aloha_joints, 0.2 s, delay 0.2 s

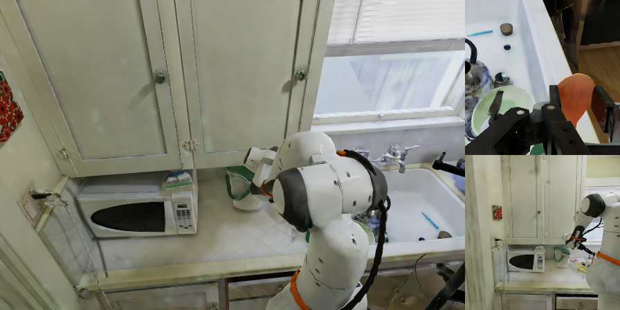R joints -21 -2 -9 -135 -60 101 -46, 263 -396 283, -60 -64 -48, -73 68 0, 32. Camera -132 365 1077, 62 -49 -61, -62 -78 0
[-0.360, -0.037, -0.158, -2.351, -1.041, 1.761, -0.802, 0.37]

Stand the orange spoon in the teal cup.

[-0.366, 0.111, -0.172, -2.375, -1.073, 1.880, -0.656, 0.00]
